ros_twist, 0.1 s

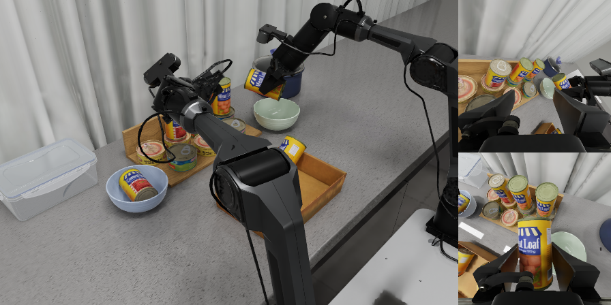R 484 -170 159, 48 33 -81, 46 -88 -9, 54. L 505 34 193, 53 -74 -42, -44 -66 61, 67. Camera -145 590 623, 58 -58 -57, -71 -71 0

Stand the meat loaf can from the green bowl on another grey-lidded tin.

right_twist: {linear: {x: -0.052, y: 0.130, z: 0.034}, angular: {x: 0.18, y: -0.23, z: 0.40}}
right_gripper: {position: 0.013}
left_twist: {linear: {x: -0.053, y: -0.023, z: 0.048}, angular: {x: -0.35, y: 0.33, z: -0.12}}
left_gripper: {position: 0.068}
